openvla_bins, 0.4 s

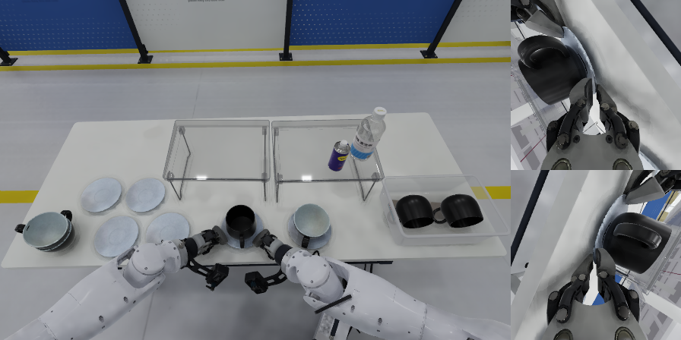R 12 205 789, -54 -16 83, -50 -73 -47, 6. L -100 199 795, 64 -9 76, -51 69 52, 6. Camera 780, -2 -57 -82

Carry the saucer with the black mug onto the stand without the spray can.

123 106 95 128 128 128 0 123 106 95 128 128 126 0
